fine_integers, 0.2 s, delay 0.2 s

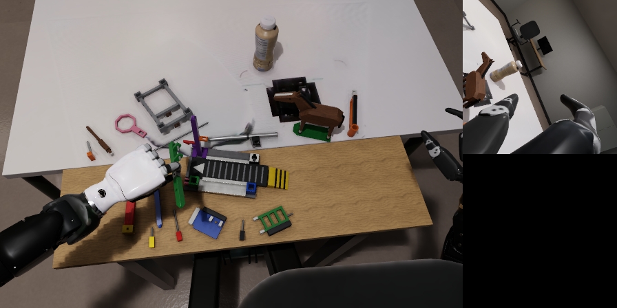R 427 -340 317, 85 53 -2, 26 -38 89, 50, tips -1 82 174, -2 148 179, -14 100 120, -32 100 120, -50 102 118. L 408 154 212, 33 -57 -75, 38 -65 66, 11, tips -1 105 161, -4 137 172, 7 102 116, 26 106 115, 44 111 111. Camera 117 64 872, 44 -3 -90, -8 -100 0
42742,-33981,31735,13673,14719,19023,5049,-63,8239,17357,-174,14837,17930,-1432,10005,11976,-3199,9993,11951,-5034,10237,11836,40785,15427,21240,23540,6284,2326,1056,-95,10516,16132,-374,13651,17217,728,10207,11601,2624,10631,11482,4424,11089,11136

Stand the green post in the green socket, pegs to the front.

42740,-33954,31730,13671,14728,19022,5001,-62,8227,17359,-174,14837,17930,-1432,10005,11976,-3198,9995,11942,-5034,10237,11836,41257,11059,23045,22148,6567,948,0,-95,10525,16127,-370,13618,17206,728,10208,11600,2624,10631,11482,4424,11089,11136
